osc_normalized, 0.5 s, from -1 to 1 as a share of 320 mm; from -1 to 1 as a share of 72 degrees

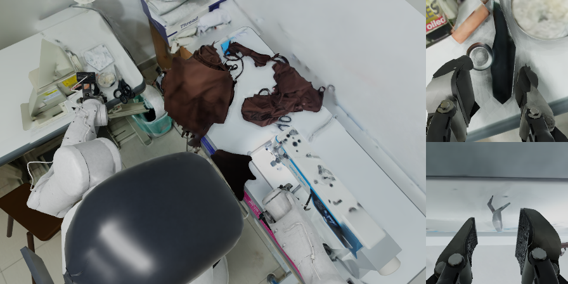R 484 -81 27, 46 4 -89, -7 100 1, 37. L 77 723 27, 16 74 -65, 89 -39 -23, 37. Camera 128 -78 1167, 20 28 -94, 82 -58 0

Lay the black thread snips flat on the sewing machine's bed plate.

[0.013, 0.002, -0.045, 0.000, 0.000, 0.000, 0.40, 0.002, 0.000, -0.039, 0.000, 0.000, 0.000, 0.41]
